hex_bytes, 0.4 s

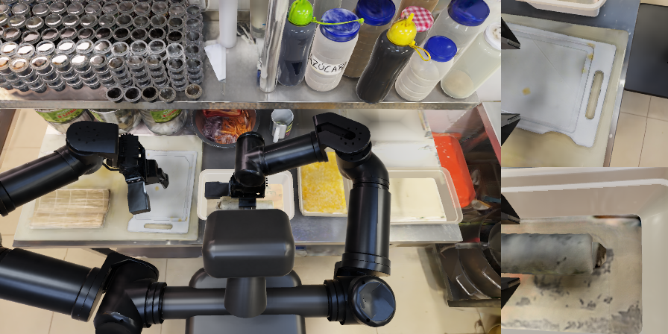R 8 1025 323, 0 100 0, 0 0 100, 54. L -280 894 342, 0 100 0, -98 0 -19, 66. Camera 1067, 2 91 41, 100 -2 0

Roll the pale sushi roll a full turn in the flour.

7FE86090781280F7EF90B8008008008008008005FA
